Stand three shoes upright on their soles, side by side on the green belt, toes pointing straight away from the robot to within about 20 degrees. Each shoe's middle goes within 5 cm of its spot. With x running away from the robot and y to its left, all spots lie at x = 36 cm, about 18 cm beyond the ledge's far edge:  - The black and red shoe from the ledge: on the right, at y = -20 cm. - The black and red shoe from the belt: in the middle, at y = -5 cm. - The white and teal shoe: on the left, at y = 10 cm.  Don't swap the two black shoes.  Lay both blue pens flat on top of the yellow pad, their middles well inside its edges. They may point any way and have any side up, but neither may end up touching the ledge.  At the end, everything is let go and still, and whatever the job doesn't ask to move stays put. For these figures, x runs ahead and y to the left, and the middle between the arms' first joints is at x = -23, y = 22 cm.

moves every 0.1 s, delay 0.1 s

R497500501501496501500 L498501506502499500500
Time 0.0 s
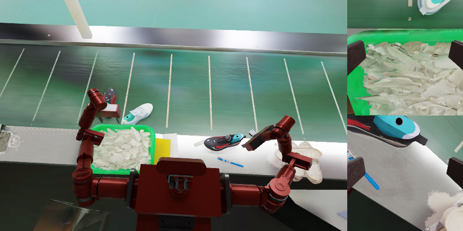C563 R611784356496597524580488559094e652762326 L408782381500600501600500498094e382756349

R493502502501491503500 L494503513504499500500
R488503505501484505500 L490505523507498500500e478492492
R485503506502479506500 L486507531509496500500e475493490
R483503507502476508500 L482509538511495500500
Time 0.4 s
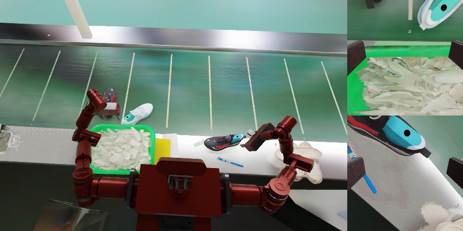C563 R608784358487596526567489573094e654763324 L406783389501600510600499500094e378756347

R481504507501474509500 L480510544513494500500
R480504507500474509500 L479511545514494500500
R480503507499474509500 L480511544514495500500
R480503507498474509500e486508507 L481510545514495501500
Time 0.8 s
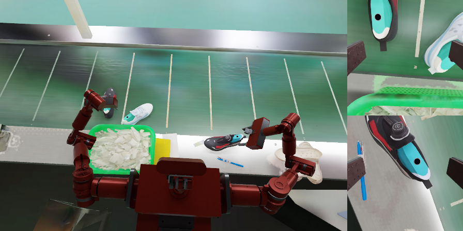C563 R600784362466592519533493594094e655765320 L400787409502595530600496507094e372757343

R480504507498474509500e482507512 L480510545513494501500
R481504506497476508500 L482510539512494501500
R483503506496478507500 L484509534511495501500
R487502504496484505500 L488506524507497501500
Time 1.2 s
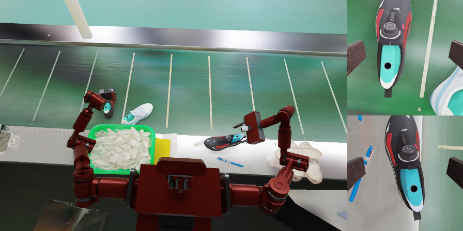C563 R592786366451587500495497600094e650767325 L393792427498588548599494515094e371761340

R491501503497490504500 L492504516504498501500
R496501501499495502500e490503505 L496502508
R499502499e493504502 L497500502
R499502499 L498500500
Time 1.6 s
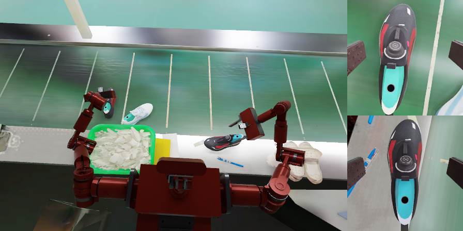C563 R589785367448585492481498598094e645766329 L390793433496585553598493518094e371763339

hold
hold
hold
hold
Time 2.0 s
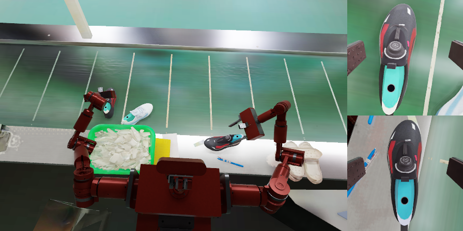C563 R589785367448585491481499598094e645766329 L390793433496585553598494518094e371763339

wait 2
R499507500 L497507501499501500500
R497514499 L495513501497502500500
R494529498500498500500 L491527502494503499500
R491541497 L488539503492504498500
R493545496 L491544503495503499500
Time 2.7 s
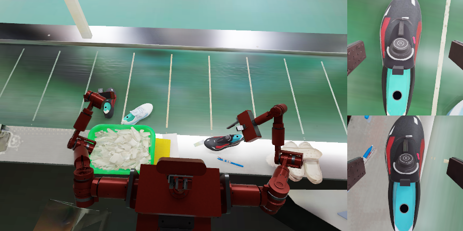C563 R587795367448585491480498598094e645771325 L387802434498588547599495514094e371763339

R495546496e495521481 L495544503
R497536497e495516485 L497535502
R498526497 L499526501
R499518498 L500517501
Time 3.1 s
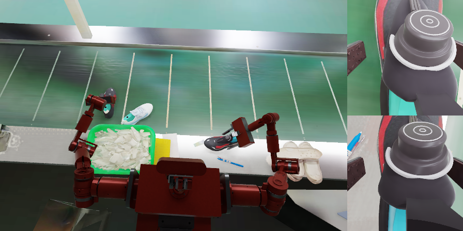C563 R585812365448585490479499598094e643778318 L384819435500589545599494512094e372766337

R499513499 L500512501
R499506500 L500506501
hold
hold
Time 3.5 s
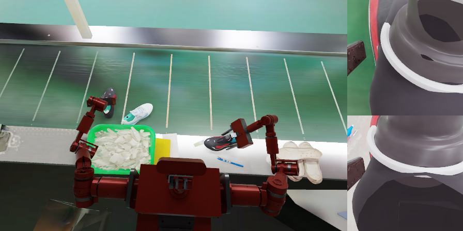C563 R584816365448585490480499598094e643780316 L384823436500589545599494513094e373768336

hold
R500500500500499500460 L500500500499500500460
R500500500500499500460 L500500500499500500460
R500500500500500500460 L499500500500500500460
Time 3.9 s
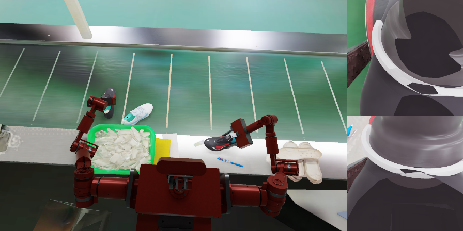C563 R584816366448585490479498598078e643780316 L385823435500590544599494512077e373768336

R500500499499500500460 L499500499500500500460
R500500499500500500460 L500500500500500500460
R500500500500500500460 L500500500500500500460
R500496501 L500496500
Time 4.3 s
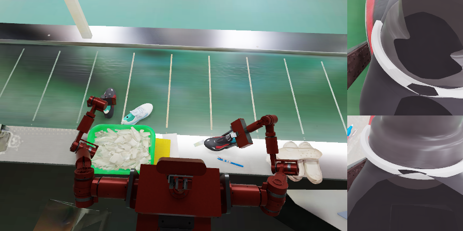C563 R584816365448585490479499598077e643780317 L385823435500590544599494512076e373768336

R500492500 L500492500
R500485499 L500485500
R500479500 L500478501
R499482501 L500481501
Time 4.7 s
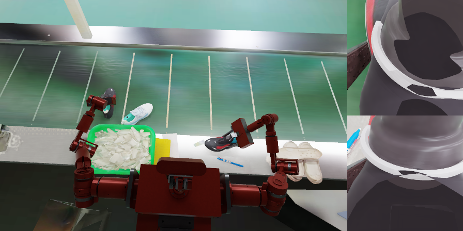C563 R585813364449585488479501598077e643779318 L385820434500590543599494512076e373767337

R499488500 L499488501
R500494500 L499494501
L500497501
hold
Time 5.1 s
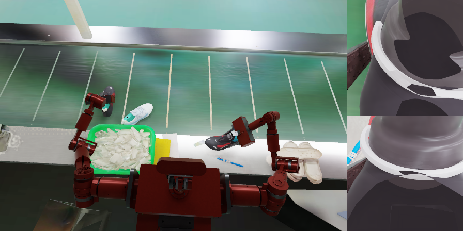C563 R585809364449585489479501598077e643777320 L385816435500590543599494512076e372765338

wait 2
R502500505500503500490 L507494503
R504500509500507500490 L515489505
R508500514500512500490 L529478508
R511500519500516500490 L540470511500501499490
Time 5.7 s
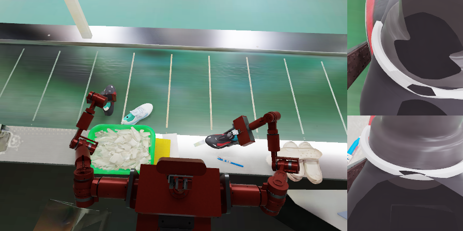C563 R586808367448585492487501599077e643777319 L389812436499590543599495513076e375763341

R513500524500519500490 L546466513
R514500526500521500490 L548466513
R515500527500522500490 L552470510501501499490
R515500527501522500490 L555474505
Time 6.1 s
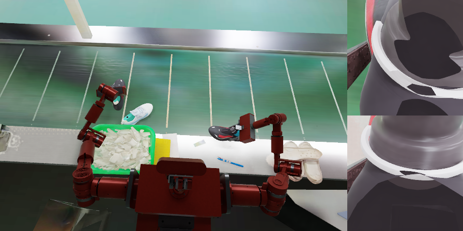C563 R592808378448585508517501599077e646778316 L409798440501590543599494512076e386757350

R515500527501522500490 L558484498500501499490
R516500527500522500490 L559491493500501499490
R516500528500523500490 L559496490500501499490
R515500528500523500490 L560499488501502499490
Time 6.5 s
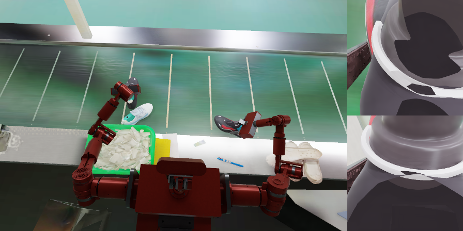C563 R599808389454585526550500587077e646778315 L434792438502590543599492511076e400755355

R515500527500522500490 L560500487
R515500527501522500490 L559500487500501499490
R515500527501522500490 L560499488
R515500528500522500490 L559500488500501499490
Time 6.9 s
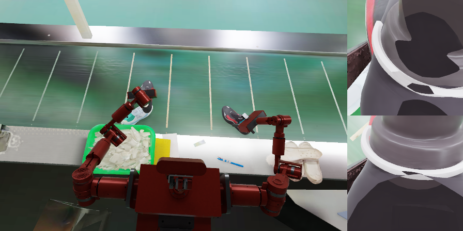C563 R607809401467585540577500564076e645779315 L459792431504590543599491510076e415756356

R516499528500522500490 L560504486
R516499527501522499490 L559508485501501499490
R515502527500522499490 L557515484e528497496
R514504528500521500490 L554521484500501499490e527497495
